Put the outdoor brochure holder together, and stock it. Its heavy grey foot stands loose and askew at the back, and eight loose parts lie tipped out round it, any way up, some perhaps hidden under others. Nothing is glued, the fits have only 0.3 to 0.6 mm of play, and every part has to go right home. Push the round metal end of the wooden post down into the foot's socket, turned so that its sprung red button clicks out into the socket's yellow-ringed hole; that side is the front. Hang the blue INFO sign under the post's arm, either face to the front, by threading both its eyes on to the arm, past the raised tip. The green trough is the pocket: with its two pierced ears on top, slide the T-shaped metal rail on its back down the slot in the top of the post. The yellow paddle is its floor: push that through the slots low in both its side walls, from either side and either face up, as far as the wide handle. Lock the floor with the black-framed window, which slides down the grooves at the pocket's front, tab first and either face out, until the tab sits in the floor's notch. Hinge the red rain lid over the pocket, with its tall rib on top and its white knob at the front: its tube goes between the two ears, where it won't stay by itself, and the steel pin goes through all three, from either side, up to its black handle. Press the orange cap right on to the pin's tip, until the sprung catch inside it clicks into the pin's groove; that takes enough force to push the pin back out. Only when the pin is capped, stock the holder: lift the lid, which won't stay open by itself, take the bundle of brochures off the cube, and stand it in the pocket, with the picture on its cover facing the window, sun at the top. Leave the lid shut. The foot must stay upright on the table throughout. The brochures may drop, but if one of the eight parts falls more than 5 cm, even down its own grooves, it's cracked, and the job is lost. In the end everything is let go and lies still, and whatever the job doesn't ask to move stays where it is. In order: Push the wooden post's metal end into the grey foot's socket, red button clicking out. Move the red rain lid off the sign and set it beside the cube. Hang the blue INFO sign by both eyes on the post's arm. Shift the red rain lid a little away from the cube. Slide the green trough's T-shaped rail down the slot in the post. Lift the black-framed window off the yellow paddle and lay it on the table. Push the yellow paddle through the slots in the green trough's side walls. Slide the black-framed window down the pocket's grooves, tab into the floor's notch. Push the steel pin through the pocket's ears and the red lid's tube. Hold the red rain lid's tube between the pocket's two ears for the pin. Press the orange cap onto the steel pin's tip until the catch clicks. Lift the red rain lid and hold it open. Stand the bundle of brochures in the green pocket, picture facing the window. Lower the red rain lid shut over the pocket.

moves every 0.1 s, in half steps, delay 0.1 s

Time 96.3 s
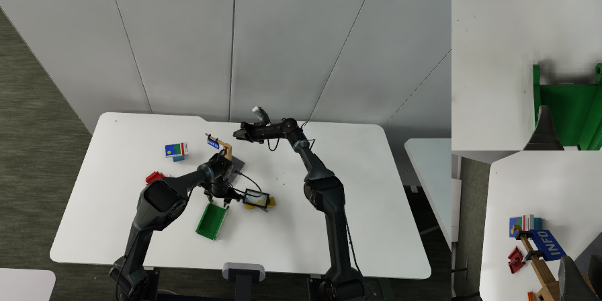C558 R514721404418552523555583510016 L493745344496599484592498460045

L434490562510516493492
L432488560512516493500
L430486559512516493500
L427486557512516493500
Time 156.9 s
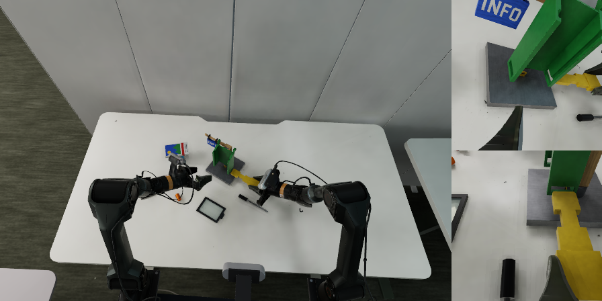C558 R532748366427553544551499586036 L481732366579542544561450438092

L513516477488512497500
L511514481490510497500
L509512483490510497500
L509512483492510497500
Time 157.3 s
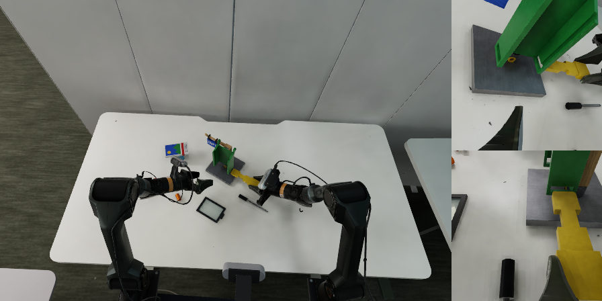C558 R532748366427553544551499586036 L483734362582543537557445439092

L507512484492510497500
L507512486492508499500
L505510492494506498500
L504508496
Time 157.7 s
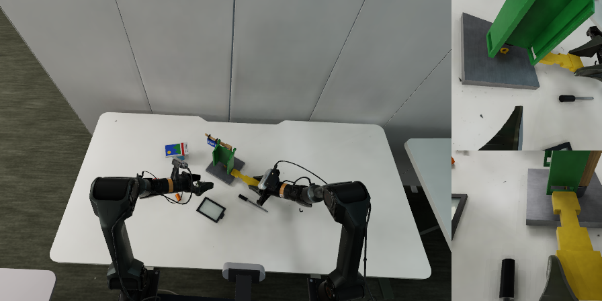C558 R532748366427553544551499586036 L484735359584543532554442439092

L504506498
L502504498
L502504498
L502504498
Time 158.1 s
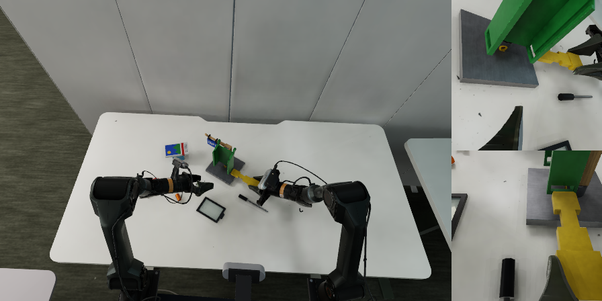C558 R532748366427553544551499586036 L484735359584544532553441439092

hold
hold
hold
hold
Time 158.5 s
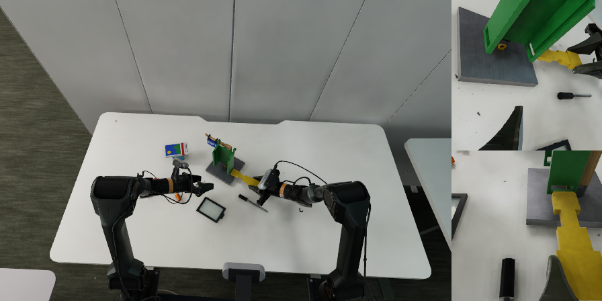C558 R532748366427553544551499586036 L484735359585543531552441439092

R500498500502500502490
R498498504
R498496504
R498496502
R496496500
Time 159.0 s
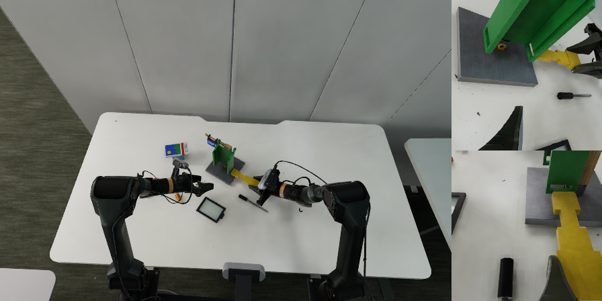C558 R532748366428553545551498586036 L484735359585543531552441439092

R492496501
R490496503
R490496505
R492496504
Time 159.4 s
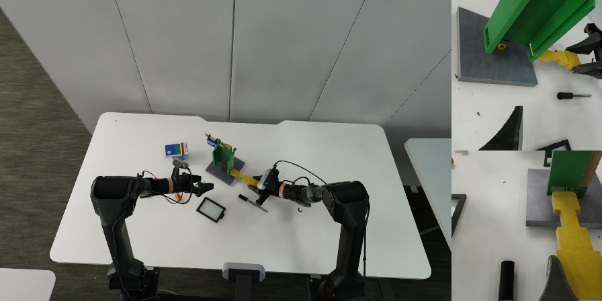C558 R531748366427552545551498586036 L484735359585543531552441439092

R494498504
R492500504
R490500507
R492500504
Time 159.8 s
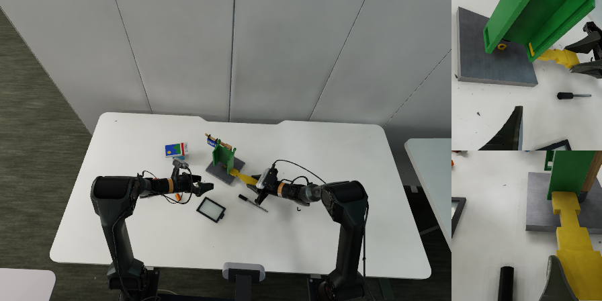C558 R530748367427552545551497586036 L484735359585543531552441439092

R496500502
hold
hold
hold
R494500506
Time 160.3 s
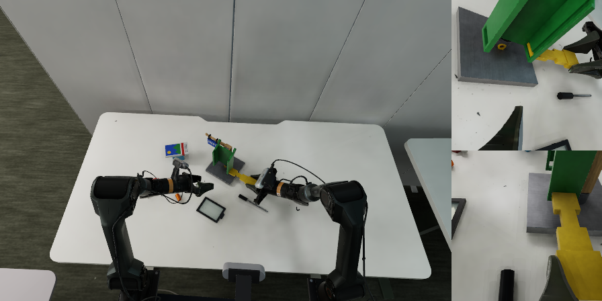C558 R529748367427552545551497586036 L484735359585543531552441439092

R491500509
R487500511502500502490
R489500511
R489498509
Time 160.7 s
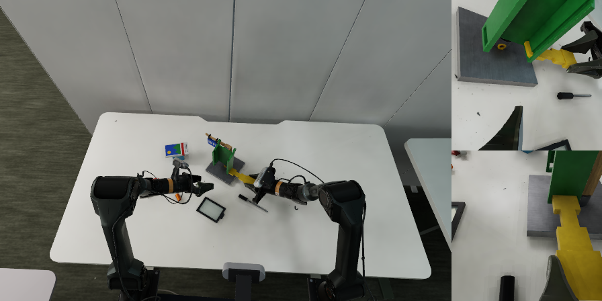C558 R528748368427552544551498586036 L484735359585543531552441439092

R489498509
R487498511
R489498509
R489498509
